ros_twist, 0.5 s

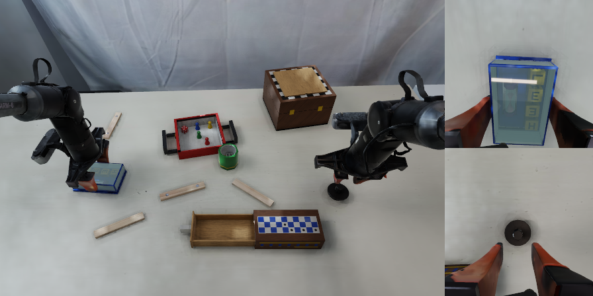R 298 -299 84, 25 -3 -97, -9 -100 1, 31. L 371 271 31, -1 0 -100, 99 -11 -1, 68. Camera -75 -37 592, 68 0 -73, -3 -100 -3

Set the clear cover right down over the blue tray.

right_twist: {linear: {x: 0.000, y: 0.000, z: 0.000}, angular: {x: 0.00, y: 0.00, z: 0.00}}
right_gripper: {position: 0.032}
left_twist: {linear: {x: 0.001, y: 0.001, z: -0.007}, angular: {x: 0.00, y: 0.00, z: 0.00}}
left_gripper: {position: 0.027}
